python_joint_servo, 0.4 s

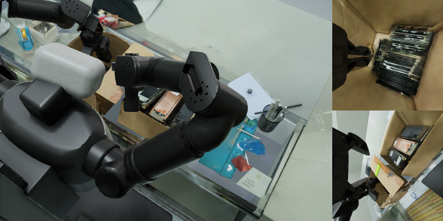R joints 30 -146 -52 -141 23 -3 37, 369 29 305, 50 43 -75, -57 81 8, 83. L joints 71 123 53 -102 -21 -22 -55, 462 265 76, 16 1 -99, -26 97 -3, 0. Camera -163 -460 1216, 42 27 -87, 54 -84 0
right.servo_j([0.526, -2.549, -0.905, -2.467, 0.406, -0.051, 0.640])
right.gripper.move(0.083)
left.servo_j([1.242, 2.150, 0.932, -1.780, -0.373, -0.386, -0.966])
left.gripper.move(0.000)

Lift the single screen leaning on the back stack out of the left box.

left.servo_j([1.261, 2.093, 0.959, -1.880, -0.217, -0.083, -1.067])
